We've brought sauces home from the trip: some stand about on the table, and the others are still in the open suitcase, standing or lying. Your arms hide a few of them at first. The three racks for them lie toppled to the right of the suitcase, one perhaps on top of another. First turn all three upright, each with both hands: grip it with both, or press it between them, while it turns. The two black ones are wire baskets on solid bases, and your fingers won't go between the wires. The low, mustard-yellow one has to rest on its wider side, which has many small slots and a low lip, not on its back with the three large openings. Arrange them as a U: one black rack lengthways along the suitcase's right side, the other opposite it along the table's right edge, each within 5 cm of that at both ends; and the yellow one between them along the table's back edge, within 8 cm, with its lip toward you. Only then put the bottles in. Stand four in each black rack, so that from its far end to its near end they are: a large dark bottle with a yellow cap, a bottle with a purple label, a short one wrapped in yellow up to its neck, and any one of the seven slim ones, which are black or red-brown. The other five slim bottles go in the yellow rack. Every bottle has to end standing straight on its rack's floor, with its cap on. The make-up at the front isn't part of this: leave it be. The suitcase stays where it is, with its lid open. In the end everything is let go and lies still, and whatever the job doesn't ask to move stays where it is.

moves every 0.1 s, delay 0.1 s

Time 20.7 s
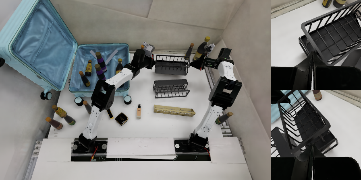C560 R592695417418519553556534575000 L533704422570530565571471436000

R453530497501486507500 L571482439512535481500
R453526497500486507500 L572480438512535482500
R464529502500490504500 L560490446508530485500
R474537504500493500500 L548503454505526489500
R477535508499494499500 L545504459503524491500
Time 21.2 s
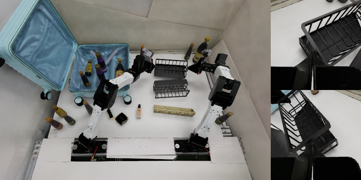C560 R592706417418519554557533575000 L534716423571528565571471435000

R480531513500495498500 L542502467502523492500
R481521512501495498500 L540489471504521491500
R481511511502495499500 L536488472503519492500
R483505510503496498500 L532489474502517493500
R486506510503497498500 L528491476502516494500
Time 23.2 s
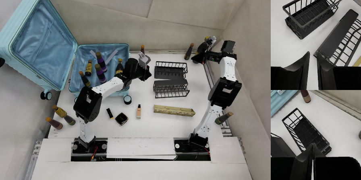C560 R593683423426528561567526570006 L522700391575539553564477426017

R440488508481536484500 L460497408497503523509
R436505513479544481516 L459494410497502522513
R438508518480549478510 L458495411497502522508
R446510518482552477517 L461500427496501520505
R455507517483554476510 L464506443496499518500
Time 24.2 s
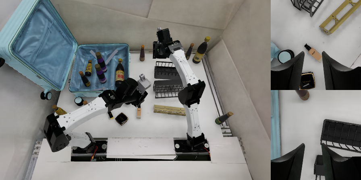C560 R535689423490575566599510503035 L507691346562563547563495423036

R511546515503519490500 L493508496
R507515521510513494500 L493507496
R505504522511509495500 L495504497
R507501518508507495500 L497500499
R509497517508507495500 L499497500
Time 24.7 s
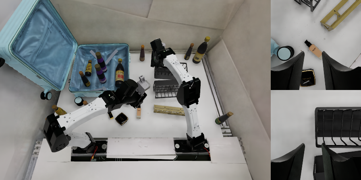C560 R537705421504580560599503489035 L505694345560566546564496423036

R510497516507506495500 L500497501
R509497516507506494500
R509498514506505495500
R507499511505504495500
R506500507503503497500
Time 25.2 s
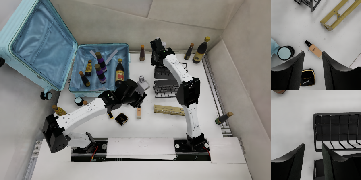C560 R538704424508577564599502485035 L504693345560565546564496423036

R504500503501502498500
hold
hold
R500500498
R500500498
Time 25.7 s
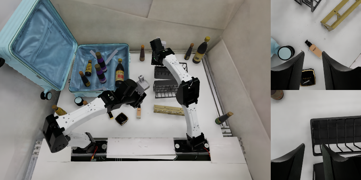C560 R539704426512575566599500483035 L504693345560565546564496423036

R500501497
R500502496
R500503496
R500503496
R500502498
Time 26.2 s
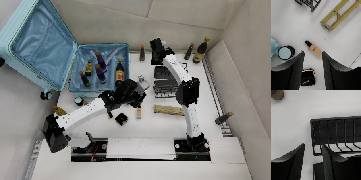C560 R539704426512575565599500483035 L504693345560565546564496423036

R499502499
hold
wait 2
R498510501500497500500
R497519501500494500500
R498528505500494500500
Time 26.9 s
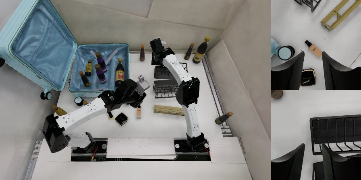C560 R539706425512576564599499483035 L504693345560565546564496423036

R498526509501495500500
R498512516505496501500
R500511518506497501500
R502513512503497500500
R503512508501497499500
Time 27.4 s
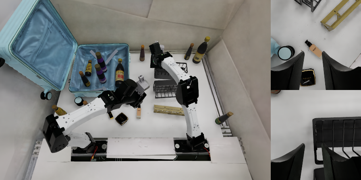C560 R538714427509576564599500486035 L504693345560565546564496423036

R503507506
R503503505
R504502505
R504502505
R504502504501499499465
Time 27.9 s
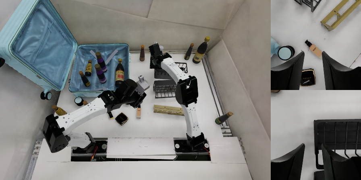C560 R537716427508576565599500488035 L504693345560565546564496423036

R504502502501500499465
R504502501500500499477
R501502500
R501502500
R501502500
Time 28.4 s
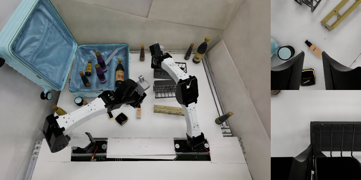C560 R538716428508575565599499489002 L504694345560565546564496423036

R501502500
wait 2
R500502500
R500488500
R501475500500500501499
R501463500
R501453499
R501456499
R502462499504502499499
R503472498504502498499
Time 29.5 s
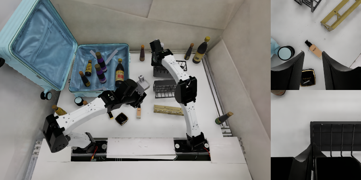C560 R537711429505577563600501491002 L504693345560565546564496423036

R504476498503502498499
R503475501505502499499
R502474502506502499499
R501475504506502499499
R502476504506502499499
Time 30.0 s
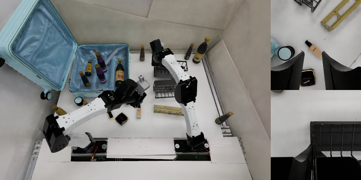C560 R538710427506579562600500491002 L504693345560565546564496423036

R495480496506496499499
R486491487504488499499
R470498469502474499499
R453493459503461500499
R440487455505451503499
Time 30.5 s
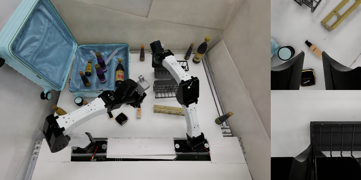C560 R537711423504579561600496498002 L504693345560565546564496423036

R435483455507445505499
R441485457507443506499
R448490457506442505499
R455494459505441505499
R459495460505440505499
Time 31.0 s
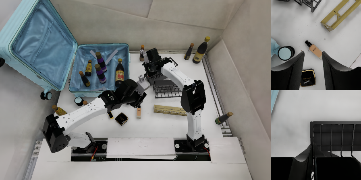C560 R519710405469579553586499552002 L504693345560565546564496423036

R462495461505439506499
R465494461504439506499
R468495462503440506499
R470495466502441506499
R472497475502449507499
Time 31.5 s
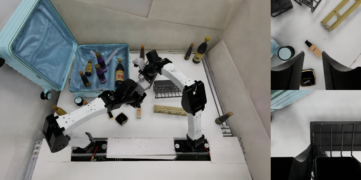C560 R511710394445579526541498591002 L504693345560565546564496423036

R475505479500456507499
R481510479497469506499
R485508481495479506499
R485504484496486507499
R484500488497489508499
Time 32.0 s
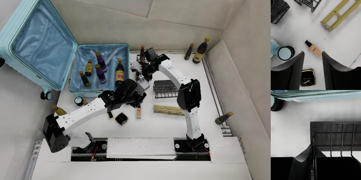C560 R508710390440580507506497600002 L504693345560565546564496423036

R483498491498491509499
R482498492498492510499
R482498493497493509499
R484499493497494508499
R487499495498496507499
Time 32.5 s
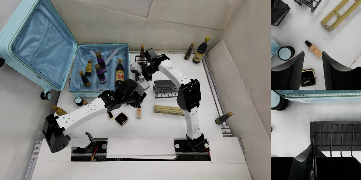C560 R506710388438578503501497600002 L504693345560565546564496423036

R491499495498497505499
R495497498499499504499
R498498499
hold
hold
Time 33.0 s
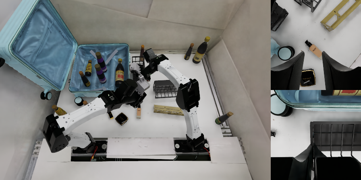C560 R503710387434575499497499600002 L504693345560565546564496423036

R502501499
R503501499
R503501499
R502501499
R502499500
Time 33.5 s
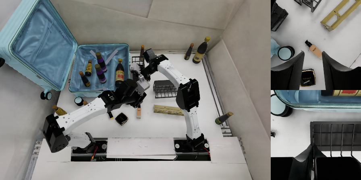C560 R503710387434575499497499600002 L504693345560565546564496423036

R502499500
R502499500
R502499500
R502499500
R501498500
R501498500
R501498500
R506504501500500499499
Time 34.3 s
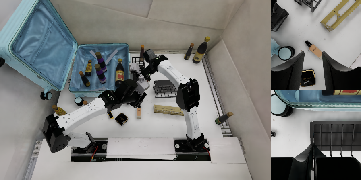C560 R503710387434575499498500600002 L504693345560565546564496423036

R510511502499499499499
R509515502
R507515503
R504511504
R501506505503497501499
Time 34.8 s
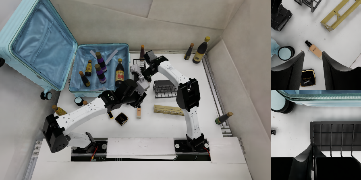C560 R505714386435576497498502600002 L504693345560565546564496423036

R501504502
R501503501
R501503501
R501502501
R501502501500499500535
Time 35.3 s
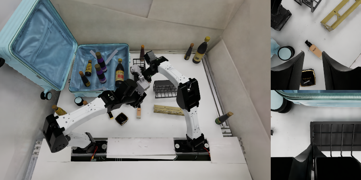C560 R505715387435576498497501600002 L504693345560565546564496423036

R501501501500499500535
R501502500499500500529
R503503496496501498500
R503504494495501498500
R503504493495501498500
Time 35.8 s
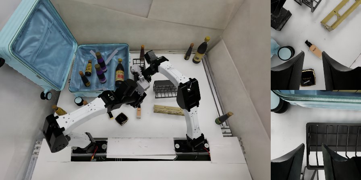C560 R504714389433574500495496600036 L504693345560565546564496423036

R502505493495501498500
R502505494496501498500
R501505496497501498500
R506492498
R510479499
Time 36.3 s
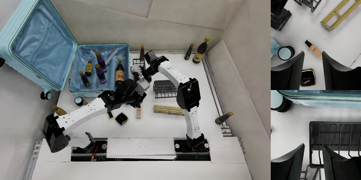C560 R505714387434575498495499600036 L504693345560565546564496423036

R517463500498502499500
R523454499
R537463496493507503500
R548477491487512506500
R568494487478521510490
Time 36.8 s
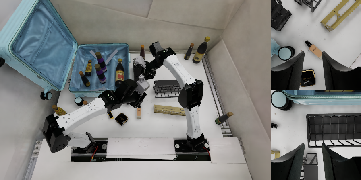C560 R512699390432573501500499600036 L504693345560565546564496423036

R581494488474529515489
R585490488473535520485 L505504506502501498500
R584487490474537522493 L510507512504502495500
R579487490474537523489 L520519527507505490484
R576488491474536524493 L527534538509509487484
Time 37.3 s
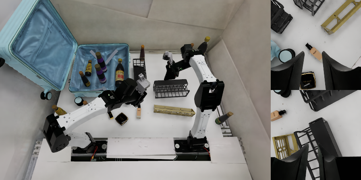C560 R549698390423563511538532587019 L506693348562562548564495423034

R576490489472536525490 L535546549511512485477
R577490487471536525495 L543546554513515481487
R569500488472532524489 L545537549515515479484
R561512490473528523494 L542529542517515479493
R543537495479519518500 L533521528516513482500
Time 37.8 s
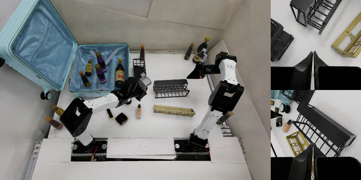C560 R586695389420549536561564548001 L517715367574549546557491418001

R530554498485512513500 L526517519514511484500
R514562499492505509500 L519517513511509487500
R507566501495501506500 L516520511510508490500
R504561502499500503500 L512523509508507492500
R504555503 L510523508507506493500
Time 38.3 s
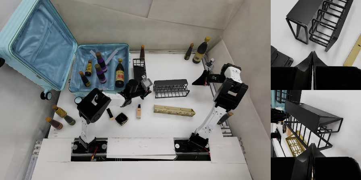C560 R597713388420545539557578527000 L526726377584532544548492413000

R502548501 L507510505506505495500
R501545502 L506498503506504496500
R500534501 L505489501505503496500
R499524499 L505488501505503497500
R498515498 L503492499503502498500
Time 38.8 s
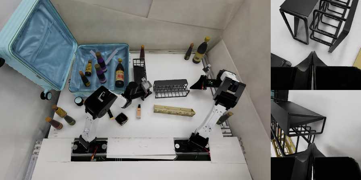C560 R598727389420545540557577527000 L527732379586528542546493411000

R498511497 L502495499503502499500
R497510496 L501496499
R496510495 L501497499
R497509496 L500499499
R498507497
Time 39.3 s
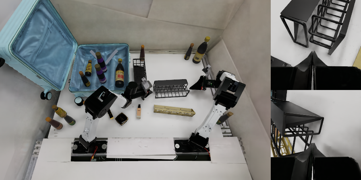C560 R598728389420544540557577529000 L528731379587525541544495410000

R500504499
hold
hold
hold
hold
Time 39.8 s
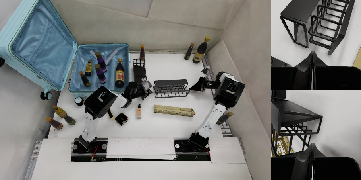C560 R598730389419543540556578529000 L528730379588525541544495410000

R493499499 L506500500
R486500499 L513499500
R481499499 L519499501
R480493502 L522501503
R484486507 L517508500
R490481509504500498500 L508515499496498503500
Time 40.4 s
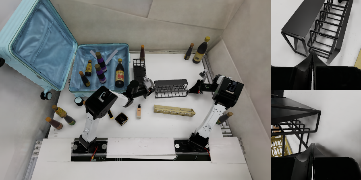C560 R594735386419543539555580525000 L533726380589521541542498409000

R496482509504500498500 L502517499495498503500
R496484506 L502514498495498502500
R496485505 L502513499496498502500
R496485505 L502513499496498502500
R494486504 L505510498496499502500
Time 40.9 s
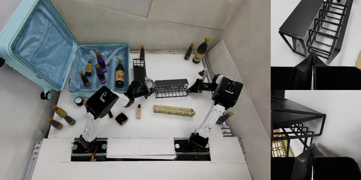C560 R593733387419543540555579527000 L533728380588522541543497410000

R492488503501499500500 L507506498497500501500
R489492500499499502500 L510498496499502499500
R486495497496499505500 L513493493500503497500
R479494493493498508500 L519485488502507495500
R472491490491498511500 L525478483503510492500
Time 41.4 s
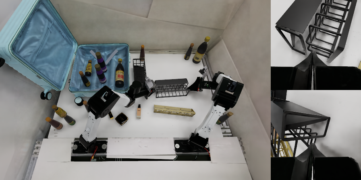C560 R593730389420544541557577529000 L533730381587525543545496411000

R464487487489497515500 L533470477505513489500
R456483484486496519500 L541461470506517487500
R456473484486496519500 L541449471508517485500
R457463485487497520500 L541436472509517484500
R457455485487497520500 L541428472509517484500
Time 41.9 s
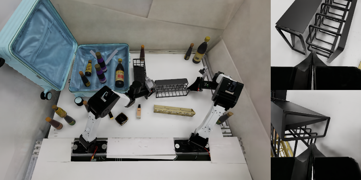C560 R593730389420544542557577529000 L533730381587525543545496411000

R457447485487497520500 L541419472510517483500
R456443485486497521500 L540411471510517483500
R456443485485497521500 L540403471512517481500
R457446483486497521500 L540397471513517480500
R458449482486497521500 L541392472515517479500
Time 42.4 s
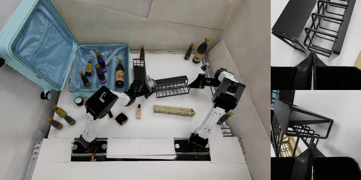C560 R592720389421543542558576530000 L533728380586529542545493411000

R460451478486497520500 L540388470516516478500
R462453475486497520500 L540385467517516477500
R463456469486497519500 L539384463518515476500
R465459464486498519500 L539383460519515474500
R466467468486498519500 L539387465520514473500
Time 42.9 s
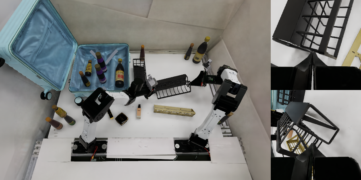C560 R591709386420543542557577530000 L533724375585535539545491411000

R466476472486497519500 L538392470520514472500
R466484477485497519500 L536397478520513472500
R466488479484497519500 L535397483521513472500
R466488480484497519500 L535396485522512471500
R466488480484497519500 L535396485522512471500
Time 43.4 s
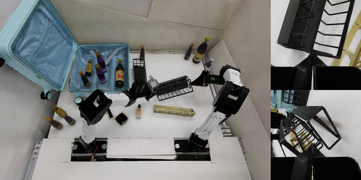C560 R591705384420542543557576531000 L534722371585537537543489410000

R466488480484497519500 L535396485522512471500
R466488480484497519500 L535396485522512471500
R467488480484497518500 L535392485521512472500
R468487480484497518500 L534388486521512472500
R469486480485497518500 L533384488521512472500
R470486481486497517500 L534380490521512472500
R472487482487497516500 L534378493522512472500
R474487484487498515500 L535375495522511472500
R475488484488498514500 L535374497523511471500
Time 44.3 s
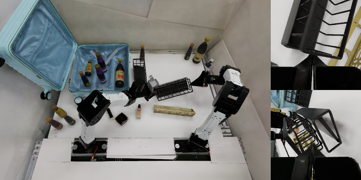C560 R590704382419541542555578529000 L533721369584540536543488411000

R475488485488498514500 L536373498524511470500
R475488485488498514500 L536375499525511469500
R475488485488498514500 L536377499525511469500
R475488485488498514500 L536378499526511468500
R475488485488498514500 L536378499526511468500
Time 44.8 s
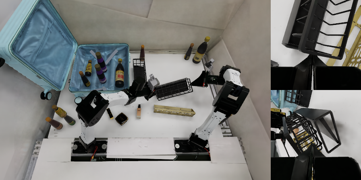C560 R590704382419541542555578529000 L533719369584543535544487411000

R475488485488498514500 L537378499526511468500
R475488485488498514500 L537378499526511468500
R475488485488498514500 L536378499526511468500
R475488485488498514500 L536378499526511468500
R471497485488498514500 L533390499526511468500
R468506485488497514500 L530402498526511468500
R472521487489497511500 L526426501524510471500
R477531490489497509500 L524449503522508474500
